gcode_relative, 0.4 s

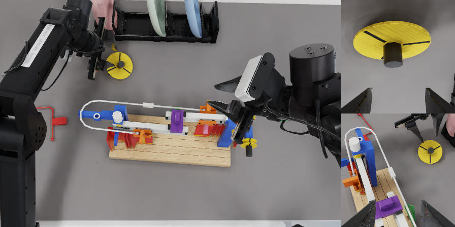R 274 -104 334, 39 72 -57, 90 -44 4, 36. L 521 142 98, 26 -42 -87, 92 -16 35, 41. Camera -5 9 853, 42 -4 -91, 0 -100 4

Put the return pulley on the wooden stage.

T2 G91 G1 X4.0 Y2.3 Z-8.0 A-0.5 B1.2 C2.1 S40.4
